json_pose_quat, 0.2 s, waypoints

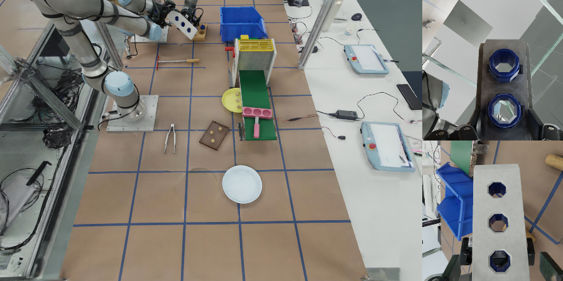R 231 107 260, 64 46 -62, -59 -22 -78, 85. L 271 120 223, -3 -96 29, 60 21 77, 55. Camera 427 -1124 998, 0 50 -87, 100 -1 -1
{"right": {"position": [0.231, 0.107, 0.260], "rotation": [0.405, -0.762, 0.476, -0.169], "gripper": 0.085}, "left": {"position": [0.271, 0.120, 0.223], "rotation": [0.757, 0.571, 0.177, -0.264], "gripper": 0.055}}

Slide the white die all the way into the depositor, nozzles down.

{"right": {"position": [0.234, 0.116, 0.254], "rotation": [0.391, -0.758, 0.486, -0.192], "gripper": 0.086}, "left": {"gripper": 0.015}}
